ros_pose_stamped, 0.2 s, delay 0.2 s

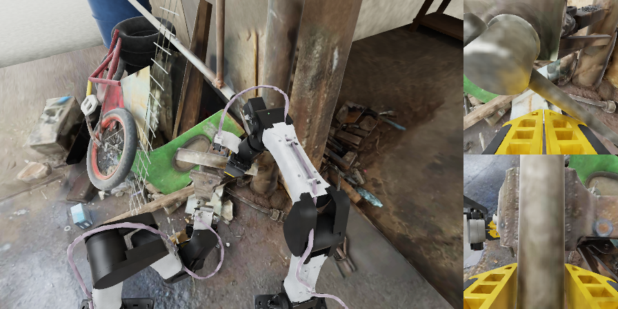R 362 -80 626, 11 51 -85, 97 -24 -2, 39. L 285 4 434, 94 -13 -32, -15 -99 -5, 0. Camera -71 -66 1204, 63 -3 -77, -2 -100 1
right_pose: {position: {x: 0.3618, y: -0.0795, z: 0.6256}, orientation: {x: -0.760, y: -0.591, z: -0.208, w: 0.173}}
right_gripper: {position: 0.0391}
left_pose: {position: {x: 0.2848, y: 0.0040, z: 0.4344}, orientation: {x: 0.808, y: -0.076, z: 0.584, w: 0.025}}
left_gripper: {position: 0.0000}

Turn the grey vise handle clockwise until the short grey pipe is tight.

right_pose: {position: {x: 0.3618, y: -0.0796, z: 0.6253}, orientation: {x: -0.759, y: -0.591, z: -0.208, w: 0.173}}
right_gripper: {position: 0.0000}
left_pose: {position: {x: 0.2741, y: -0.0625, z: 0.4920}, orientation: {x: 0.766, y: -0.113, z: 0.628, w: 0.084}}
